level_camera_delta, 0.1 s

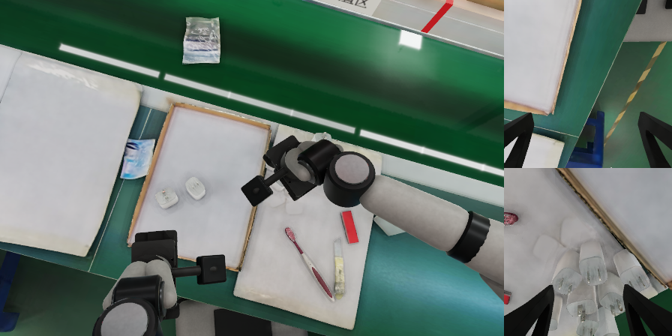R 145 682 181, 1 100 1, -58 0 82, 59. L -90 647 -12, 0 100 0, 9 0 -100, 89. Camera 796, 10 96 28, 99 -11 0

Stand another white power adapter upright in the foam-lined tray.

R537499500499503500501
